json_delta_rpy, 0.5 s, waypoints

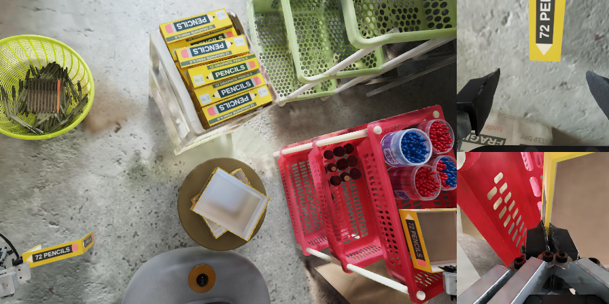R 189 -578 668, -2 -30 -95, 100 -4 -1, 2. L 219 559 266, 0 0 -100, -99 -16 0, 78. Camera 442 191 1253, 11 -29 -95, -3 -96 28

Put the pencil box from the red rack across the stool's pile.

{"right": {"position": {"x": 2.6, "y": -2.9, "z": 53.0}, "rotation": {"roll": -0.7, "pitch": -0.6, "yaw": 0.0}, "grip": 0.00}, "left": {"rotation": {"roll": -0.1, "pitch": 0.0, "yaw": -0.1}, "grip": 0.85}}
